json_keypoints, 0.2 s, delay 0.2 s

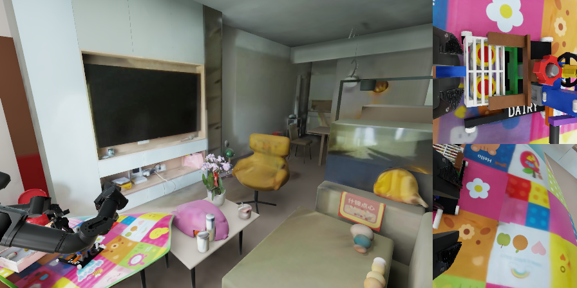R 515 -129 239, 35 38 -86, 27 -92 -29, 46. L 402 150 57, 0 -53 -85, -99 -9 5, 14. Camera -243 -1218 1021, 89 39 -24, 41 -91 0
{"right": {"points": [472.9, -173.7, 341.7, 505.6, -98.4, 248.2, 523.5, -158.7, 229.0]}, "left": {"points": [401.8, 214.0, 158.7, 385.4, 148.8, 57.8, 419.3, 152.0, 56.0]}}

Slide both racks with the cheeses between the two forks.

{"right": {"points": [473.0, -173.7, 341.6, 505.5, -98.3, 248.1, 523.6, -158.8, 228.9]}, "left": {"points": [403.9, 197.3, 158.7, 394.6, 132.5, 57.7, 414.4, 134.4, 56.6]}}
